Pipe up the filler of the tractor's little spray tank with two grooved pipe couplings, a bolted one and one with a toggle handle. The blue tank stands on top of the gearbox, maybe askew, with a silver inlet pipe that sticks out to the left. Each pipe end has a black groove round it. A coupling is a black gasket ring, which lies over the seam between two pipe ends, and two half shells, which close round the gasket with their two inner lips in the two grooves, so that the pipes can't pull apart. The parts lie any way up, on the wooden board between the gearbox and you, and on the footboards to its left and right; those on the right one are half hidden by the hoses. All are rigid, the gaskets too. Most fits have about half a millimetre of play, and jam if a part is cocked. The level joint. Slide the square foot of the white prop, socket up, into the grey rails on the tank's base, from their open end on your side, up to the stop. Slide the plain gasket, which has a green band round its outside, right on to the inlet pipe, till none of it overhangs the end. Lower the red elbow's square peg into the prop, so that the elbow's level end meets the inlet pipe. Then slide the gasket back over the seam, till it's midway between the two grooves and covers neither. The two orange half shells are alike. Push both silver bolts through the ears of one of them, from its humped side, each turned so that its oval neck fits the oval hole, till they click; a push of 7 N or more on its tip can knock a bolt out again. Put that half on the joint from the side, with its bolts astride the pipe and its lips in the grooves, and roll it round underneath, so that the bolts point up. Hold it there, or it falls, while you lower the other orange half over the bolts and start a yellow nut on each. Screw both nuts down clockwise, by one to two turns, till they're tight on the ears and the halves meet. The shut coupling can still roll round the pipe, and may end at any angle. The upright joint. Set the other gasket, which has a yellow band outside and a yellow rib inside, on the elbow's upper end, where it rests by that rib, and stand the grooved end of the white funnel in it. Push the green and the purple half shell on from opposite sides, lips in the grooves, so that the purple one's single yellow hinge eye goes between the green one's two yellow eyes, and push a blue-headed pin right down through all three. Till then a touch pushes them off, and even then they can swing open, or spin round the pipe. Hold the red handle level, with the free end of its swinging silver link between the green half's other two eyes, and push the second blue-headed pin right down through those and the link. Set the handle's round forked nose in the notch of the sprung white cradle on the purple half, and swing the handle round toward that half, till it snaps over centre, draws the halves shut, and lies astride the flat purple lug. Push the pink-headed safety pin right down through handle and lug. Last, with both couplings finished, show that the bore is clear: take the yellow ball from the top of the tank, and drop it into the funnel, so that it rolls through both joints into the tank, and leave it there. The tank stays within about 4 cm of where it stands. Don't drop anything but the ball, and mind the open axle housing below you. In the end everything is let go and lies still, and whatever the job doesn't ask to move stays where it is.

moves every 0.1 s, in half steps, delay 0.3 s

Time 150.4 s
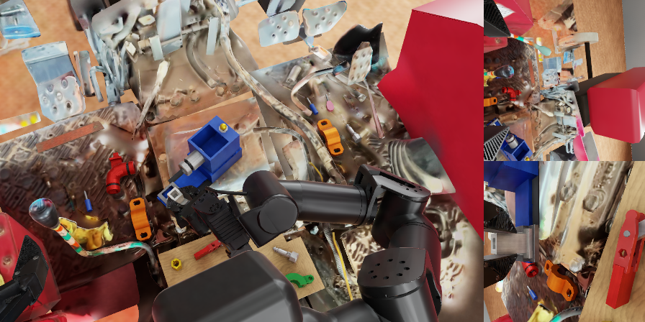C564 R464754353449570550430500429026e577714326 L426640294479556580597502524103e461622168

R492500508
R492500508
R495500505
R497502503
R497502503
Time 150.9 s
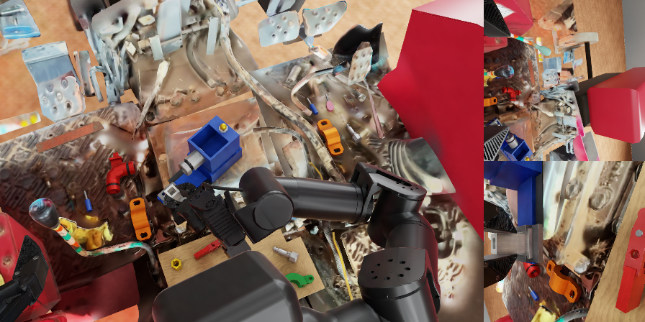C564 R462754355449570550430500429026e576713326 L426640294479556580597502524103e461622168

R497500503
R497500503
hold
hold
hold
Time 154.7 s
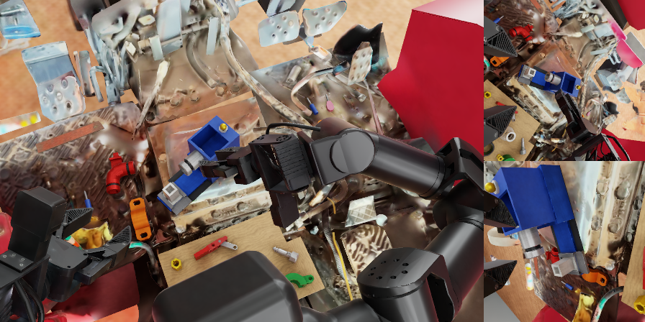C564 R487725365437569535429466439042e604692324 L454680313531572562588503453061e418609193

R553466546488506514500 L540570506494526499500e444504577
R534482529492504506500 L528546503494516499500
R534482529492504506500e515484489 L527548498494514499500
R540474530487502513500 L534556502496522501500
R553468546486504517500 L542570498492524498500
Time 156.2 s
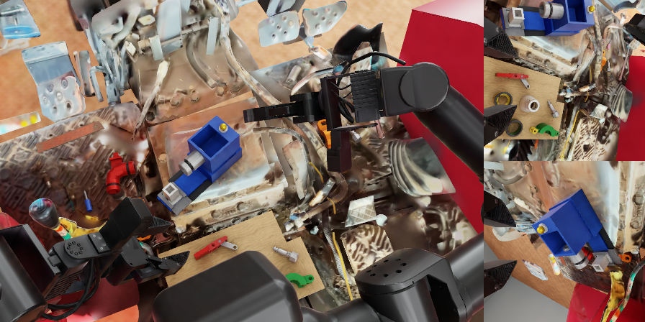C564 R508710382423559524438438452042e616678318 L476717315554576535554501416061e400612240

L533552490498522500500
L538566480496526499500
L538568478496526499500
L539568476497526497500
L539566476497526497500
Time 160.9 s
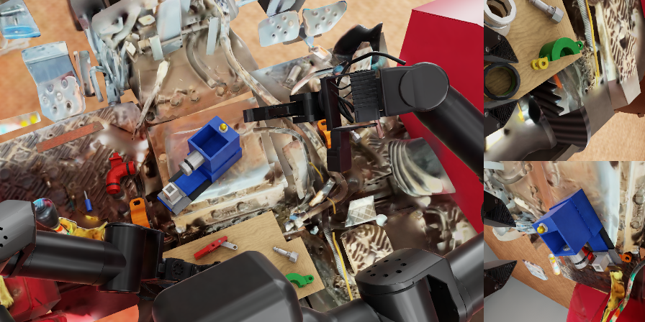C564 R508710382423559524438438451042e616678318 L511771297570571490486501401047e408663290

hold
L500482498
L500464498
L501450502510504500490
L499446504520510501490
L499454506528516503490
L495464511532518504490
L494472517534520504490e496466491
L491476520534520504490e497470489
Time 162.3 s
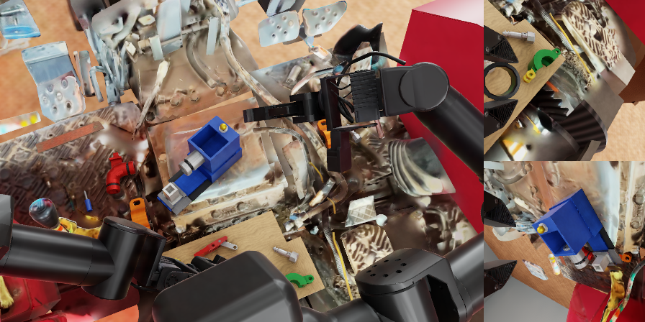C564 R508710382423559524438438451042e616678318 L509756302566575504461538416047e407646287

L475482545531522508490
L472482549531522508490
L467482552531520508490
L466480554531522509490
L464480555531522509490
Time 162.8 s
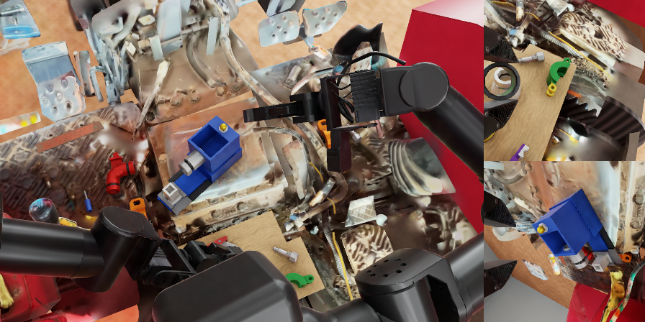C564 R508710382423559524438438451042e616678318 L503751312563577513443557440047e407638284

L462480557531522509490e496480485
L462480555531522509490
L460478556531522508490
L460476554529522507490
L458478554529522509490
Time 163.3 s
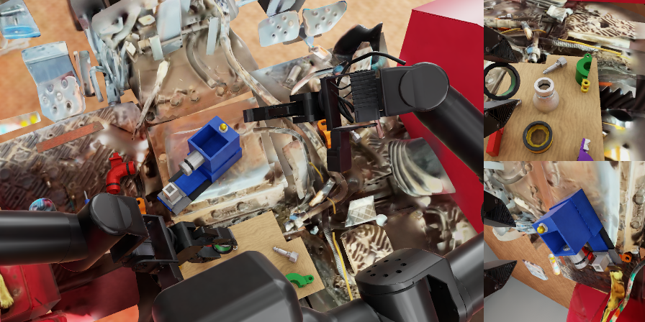C564 R508710382423559524438438451042e616678318 L494747324561577521429564471047e408633281

L461478552529524509490
L459480550529524509490
L459482550529522509490
L462486546529522509490
L462488544529524509490
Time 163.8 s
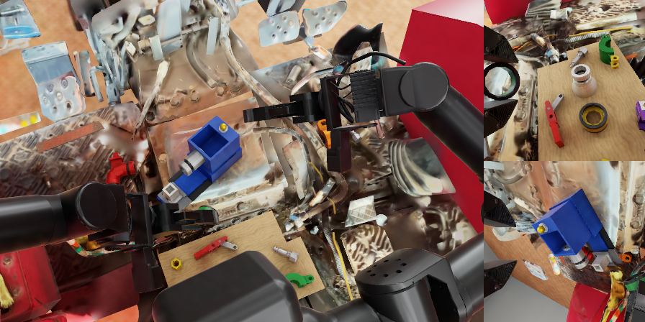C564 R508710382423559524438438451042e616678318 L484742337561575527421562506047e408629279

L464492545527524509490
L464496547526524510490
L467504543528524511490
L470510540527522509490
L482510522516512504490
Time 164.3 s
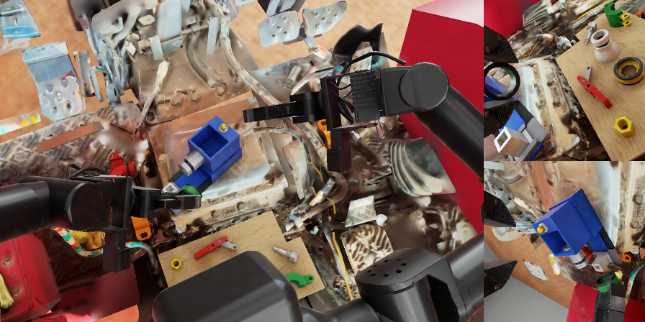C564 R508710382423559524438438451042e616678318 L475739348561572532422549539047e408629279

L487512520511510505490
L489514520513514505490
L489514522513512505490
L490514516511510505490
L496508509506506501490
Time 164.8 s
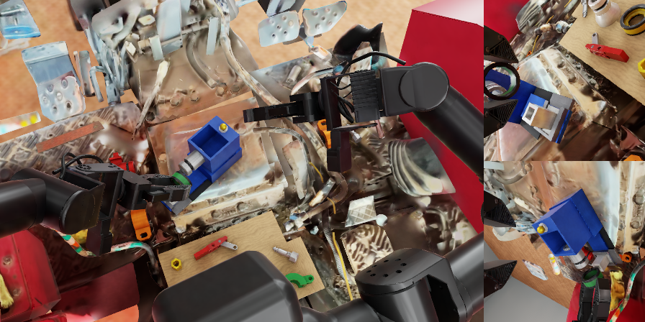C564 R508710382423559524438438451042e616678318 L470741356562570535427536558047e407631280

L496508507504504501490
L498510510506504501490e491518502
L496512509506506501490e491520502
L497510512506506501490
L497508512506504501490
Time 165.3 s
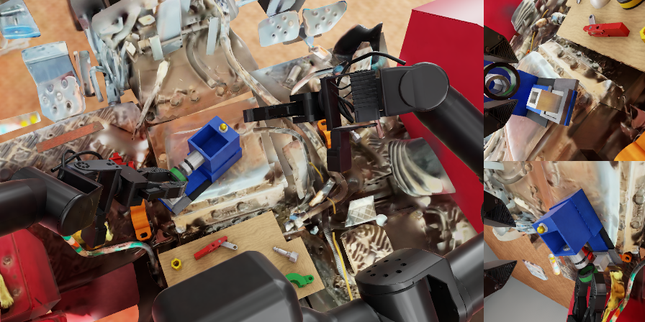C564 R508710382423559524438438451042e616678318 L468744359562569537430529565047e407634282

L499506506
L500504502
hold
hold
hold
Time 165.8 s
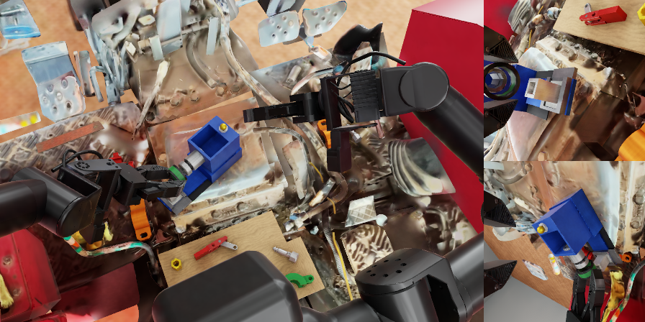C564 R508710382423559524438438451042e616678318 L467745360563568537431526567047e406637283

L505500503
L507498504
L509496504
L509496506
L508496508
L507498506
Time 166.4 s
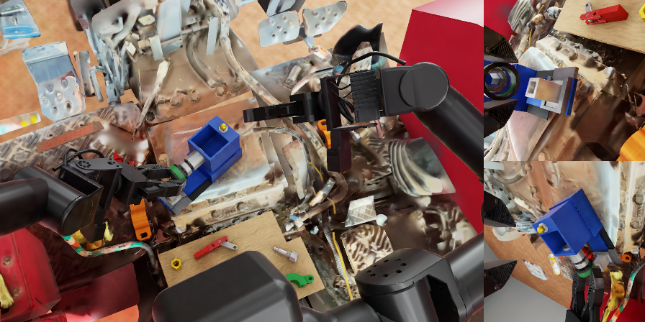C564 R508710382423559524438438451042e616678318 L468745361563569537431526568047e407637283

L507500504
L505500503e492510498
L505500505e492510498
L507498506
L500500500
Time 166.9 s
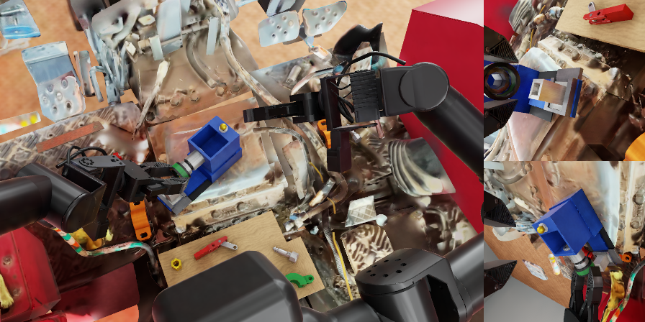C564 R508710382423559524438438451042e616678318 L469745362562569537431526568047e408637284

L500500500
hold
hold
hold
L500500500497500503490
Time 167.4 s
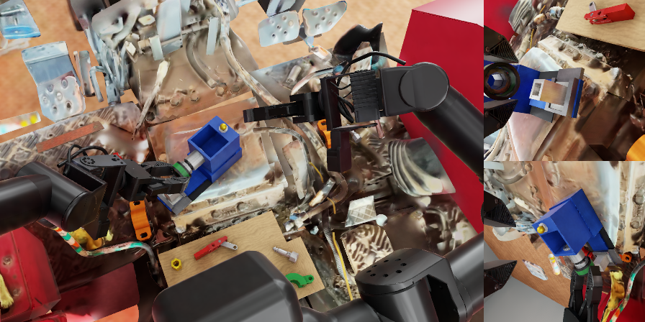C564 R508710382423559524438438451042e616678318 L469745362563569537431526568047e407638284

L500498500495500505490
hold
L501500502
L506500508
L510500511
L508500508e495512503
L508500508e494514501
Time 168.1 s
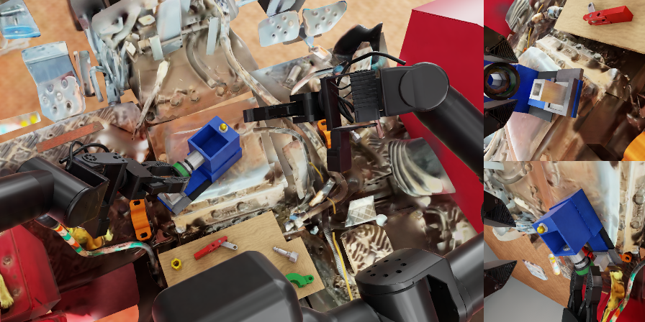C564 R508710382423559524438438451042e616678318 L470745363561571535431526567047e408637284

L510500511
L506500508
L506500508
L510500511
L508500508
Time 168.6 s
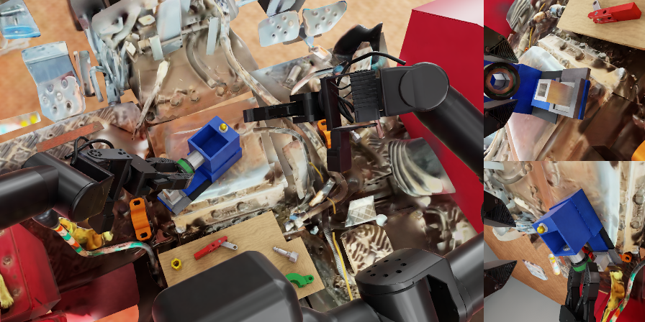C564 R508710382423559524438438451042e616678318 L472745365561571535431526567047e408639285

L503500505
Le492508498
Le492508498
hold
hold
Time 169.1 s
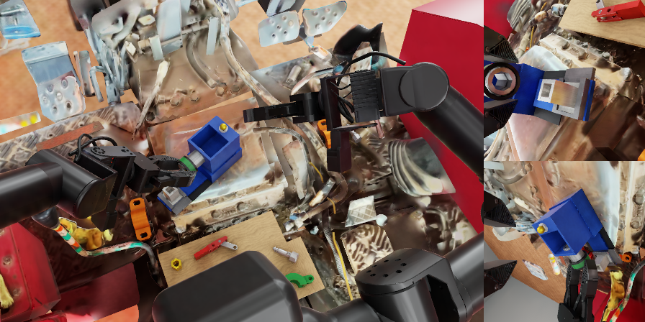C564 R508710382423559524438438451042e616678318 L473745366561571535431526567047e409640286

hold
L500500500500500500522
L500500500500500500522
L500500500500500500519
L500500500500500500508
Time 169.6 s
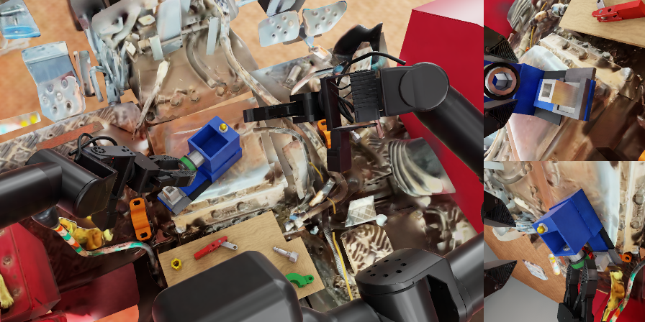C564 R508710382423559524438438451042e616678318 L473745366561571535431526567048e408640286

hold
hold
hold
hold
hold
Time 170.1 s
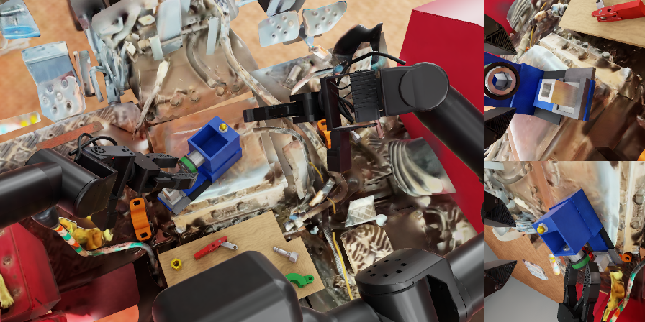C564 R508710382423559524438438451042e616678318 L473745366561571535431526567067e408640285

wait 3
L495492497
L487484493
L479472487
L473468483
L479468483498504510500
L488470481495508521500
L498468481495514530500
L498470483494516532500
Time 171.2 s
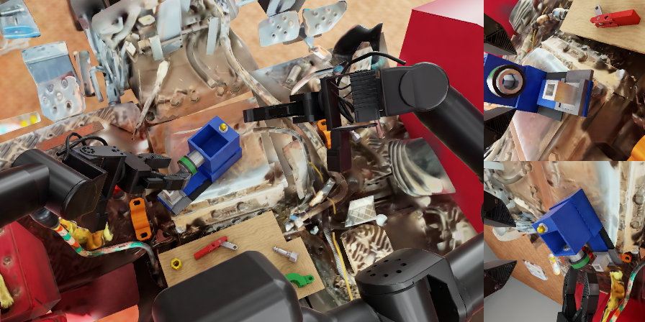C564 R508710382423559524438438451042e616678318 L468740362560573534430526567067e408635283

L496474485494518534495
L491476487492518533495
L488480491492518533491e547476511
L481482495492520531493e538488513
L482486500491520527491
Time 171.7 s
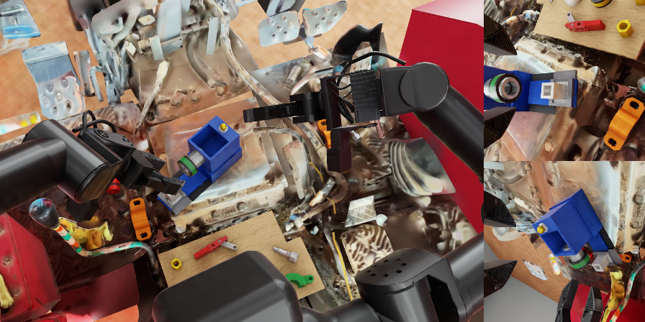C564 R508710382423559524438438451042e616678318 L465735357541589521435513575064e419623283

L473492502492520531493
L463498509492522531491
L455504516493522529494e529518525
L450518529496520526500e504538528
L459530535498520518500
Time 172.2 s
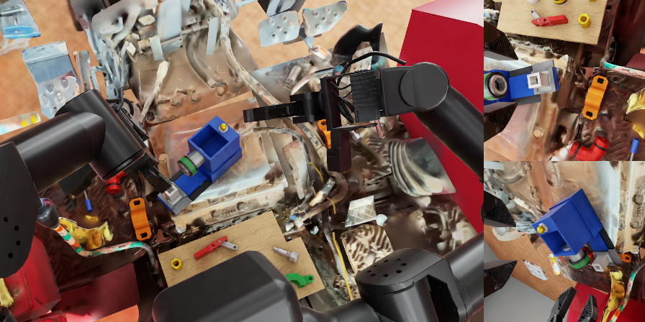C564 R508710382423559524438438451042e616678318 L458732356518598508448502585052e430621288

L466532529499516514500
L468538529502512511500
L467544533502512507500
L465550535502512507500e483552521
L465556533505510505500e479556518
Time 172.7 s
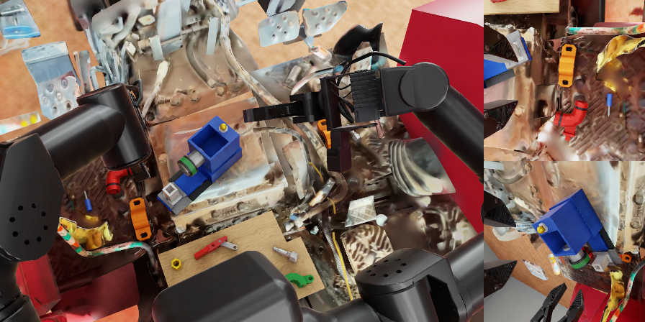C564 R508710382423559524438438451042e616678318 L446737366500600507463493593049e432629293

L475562529506508501500
L473562528506508501500
L471566526506506501500
L474568524506506501500
L474570521506506501500e478566507
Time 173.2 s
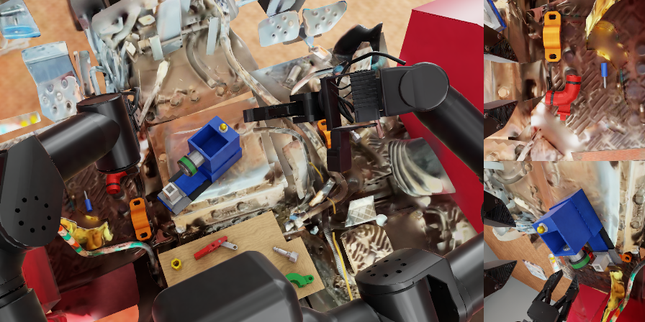C564 R508710382423559524438438451042e616678318 L437750375496599514473486595049e428641297

L475570517506506501500e476568505
L486570509504504499500
L490558508504504499500
L490546506
L491530502502500500500
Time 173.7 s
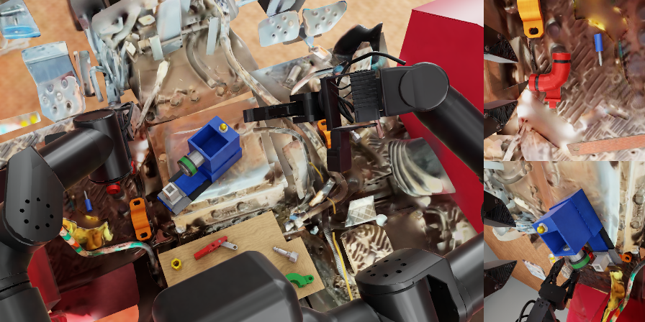C564 R508710382423559524438438451042e616678318 L431765382496598521479479595049e425654299

L493526502e486532497
L495524503502502500500e485534494
L500526498
L499520498
L498514501500502500500
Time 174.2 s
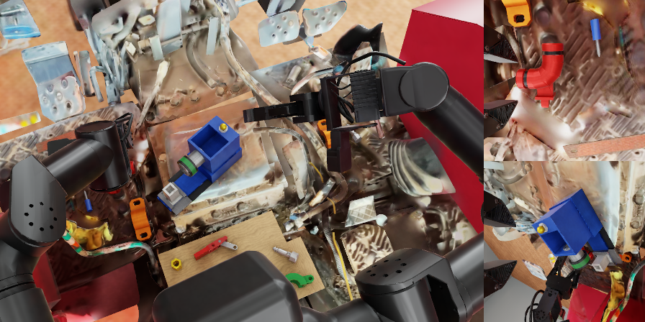C564 R508710382423559524438438451042e616678318 L428773384495597524480476595049e424662300

L497516503
L498516501502502500500e491526496
L500514500e487524493
L506512493
L503506497
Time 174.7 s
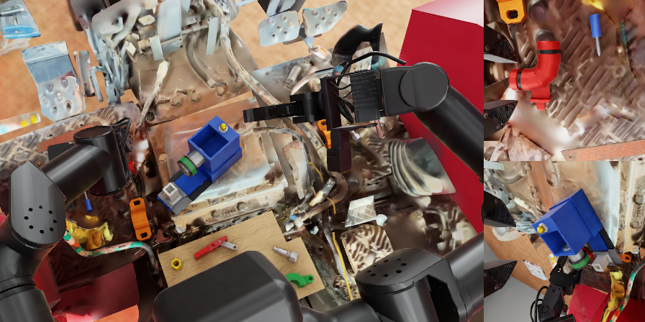C564 R508710382423559524438438451042e616678318 L427776385494597525482474595049e423666299

hold
hold
hold
hold
hold
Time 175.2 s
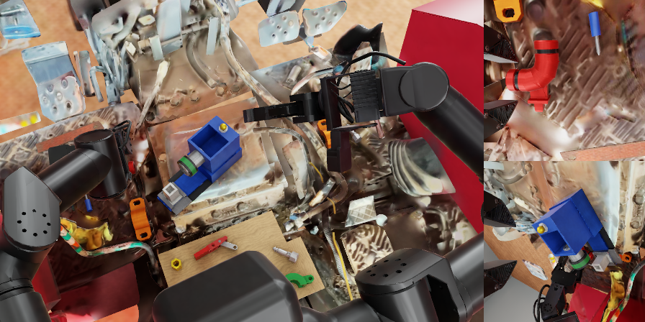C564 R508710382423559524438438451042e616678318 L427778384496597525481475595049e422670299

L501512502
L501524504496500499500
L501530502
L501528504
L500524502
L502520500
L500518500e501528496
L500518500e501528494
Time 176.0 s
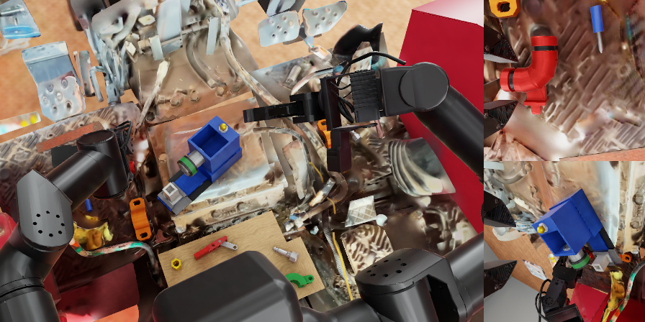C564 R508710382423559524438438451042e616678318 L427783386496597523481476595049e425675299

L502516499
L500512500
L501510502
L504508501500500500460
L504504499500500500460
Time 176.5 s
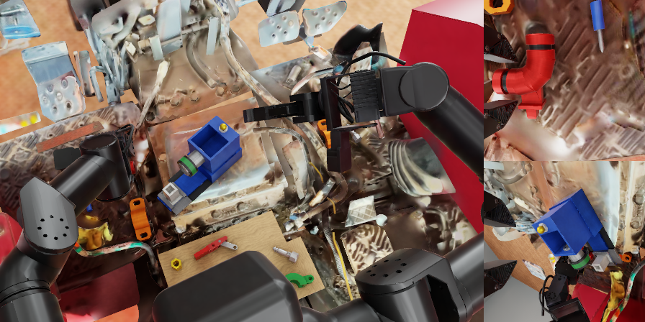C564 R508710382423559524438438451042e616678318 L427786387496597523481476595049e426679299

L502500500500500500461
L502500500500500500465
L502500500500500500465
L502500500500500500465
hold
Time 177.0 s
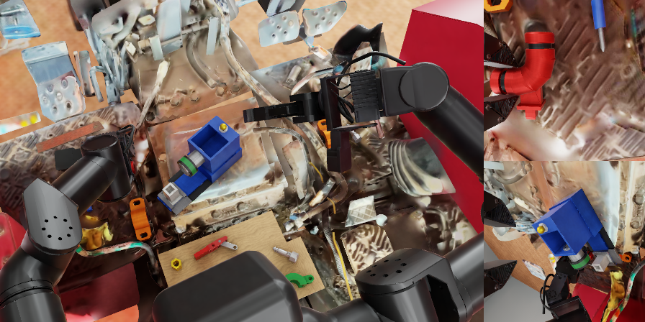C564 R508710382423559524438438451042e616678318 L427787387496597523481476595036e426679299

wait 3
L500480500
L500462500
L492436498499500498490
L484422496496500493490
L482428498496500493490
L490432491496498491490
L503432478495498488490
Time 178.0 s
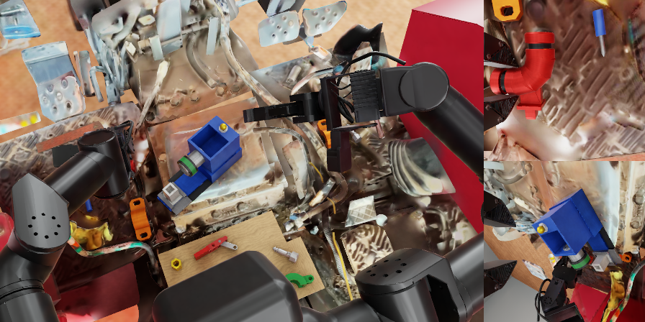C564 R508710382423559524438438451042e616678318 L428778384499598520481480596036e422673298

L502424476495498488490
L497444487498498493490
L504448484498498493490
L517444471494496490490
L519430472495496488490
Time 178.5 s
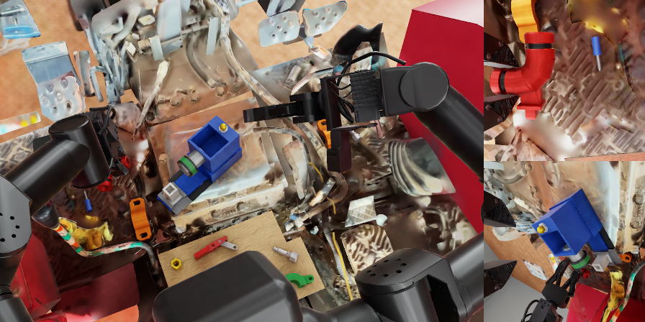C564 R508710382423559524438438451042e616678318 L428763380507599515478487597036e414662295

L510448484498498493490
L512452482498496493490
L524446471495492488490
L528434470495492488490
L516452483498496493490
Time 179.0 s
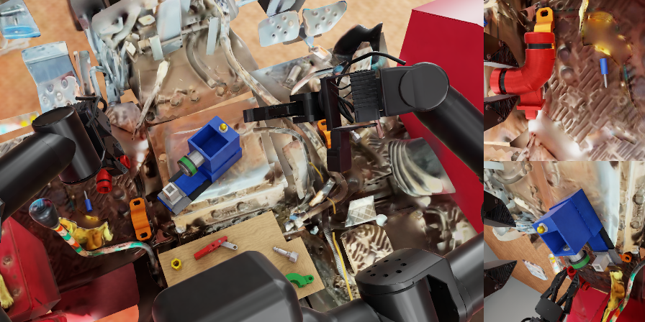C564 R508710382423559524438438451042e616678318 L432752372515598509474495596036e410654291

L521454482498496491490
L529450472495490488490e496458485
L534438471495490488490e498450481
L516454485499494496490
L520456484498492493490
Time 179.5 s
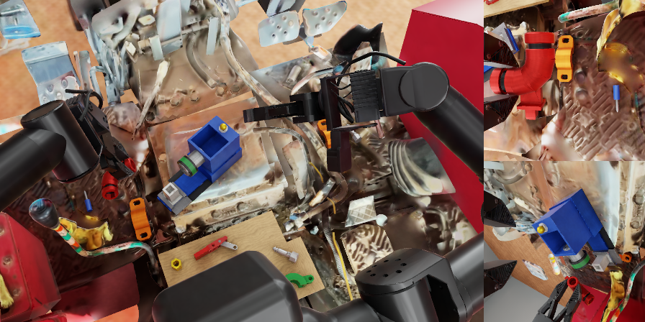C564 R508710382423559524438438451042e616678318 L440740364525597505467504594036e407647287

L531450475494488490490
L540440473495488488490
L526458486498494491490
L526458486498492491490
L537452476495486488490e505466487
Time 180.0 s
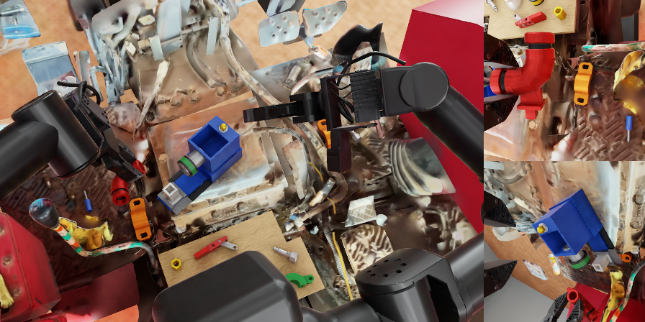C564 R508710382423559524438438451042e616678318 L448729358532595502459512590036e407639284

L545442476495486488490e510460486
L522460487497492495490
L530462489496490493490
L542456479493484488490
L550444481493484488490
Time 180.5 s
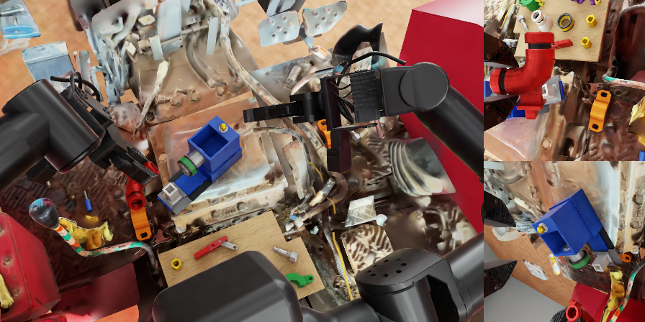C564 R508710382423559524438438451042e616678318 L456718353540592501452520585036e407633281

L530460489496490493490
R504492484494502499500 L533464492496488491490
R509482469491502496500 L545458486493482488490
R513480464491502494500 L551448486491482487490e514472493
R516464442488502489500 L561442484489476485490e518468492
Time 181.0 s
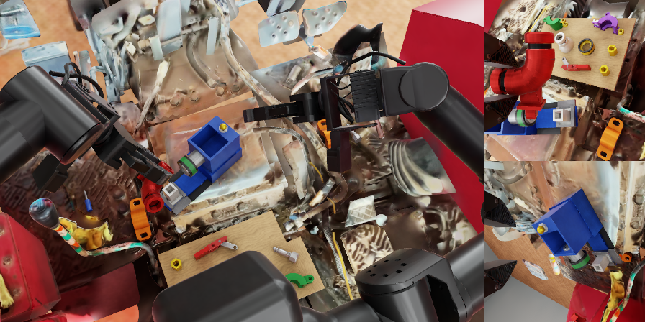C564 R508709381423559523438437453042e617676317 L467709347549587500444532576036e409629280

R522452419483502486500 L568442483487470485490
R520452425486502488505 L561452488489474485490
R517462438490504489505 L549464493492478490490
R514466442490504489500 L545470494492480490490
R510480465496500493500 L524482495495490495490
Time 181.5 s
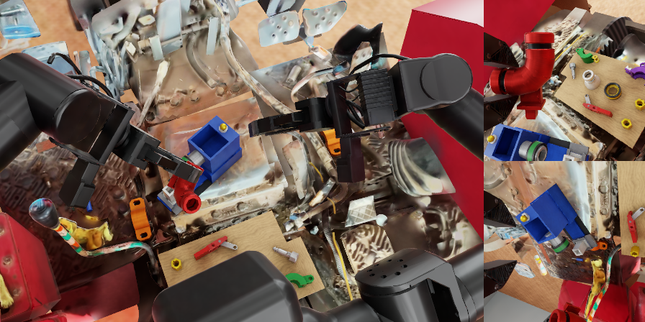C564 R511700365428568516432437463043e621667313 L484696342561579502435549558036e411625279

R508480467496500493500 L522490495495488495490
R508470449492502492500 L536488494494480492490
R506462440492502490500e508440465 L543486492492478490490
R506480466498502493500 L521492497495488495490
R505486464496502493500 L516500494497486495490
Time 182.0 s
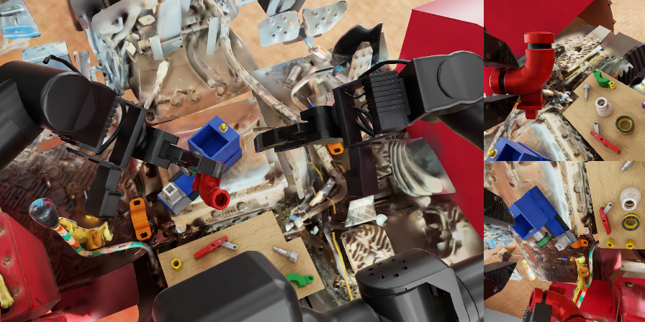C564 R514693352433574511427439470047e624656307 L494691341567574507431558544036e412622277

R503478445490504489500e502474482 L527506492496478493490
R503468437491502487500e503474480 L531508483492478492490
R495474435491502487500 L519514482494482492490
R491484442491502487500 L506516483497486495490
R490492448493500488500 L501514486497490495490
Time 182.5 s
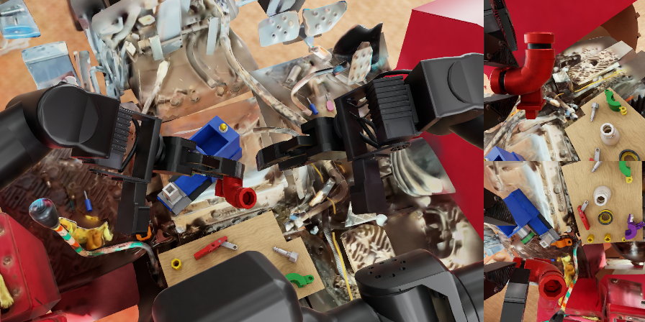C564 R515686339439579507422442476047e625646302 L502691339570570515429565528036e410620273

R491496459494502490500 L502510490499492496490
R496498472496502493500 L501506494499494498490e497492489
R496506481496500493500 L499502496e502492492
R494510484495502495500e493486504
R492512482495502495500e493488502
